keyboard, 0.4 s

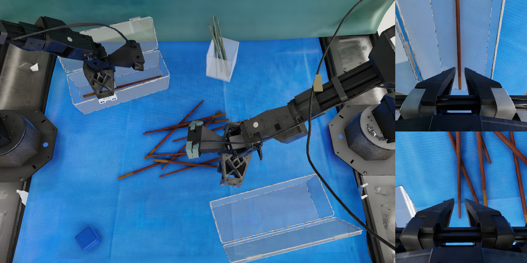R 77 763 257, -18 98 2, 9 -1 100, 14. L -254 755 490, -6 98 17, 30 18 -94, 15. Camera 798, 1 91 42, 100 -1 0

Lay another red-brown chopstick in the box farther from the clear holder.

R> x1 L> d1 r45 s7 x1
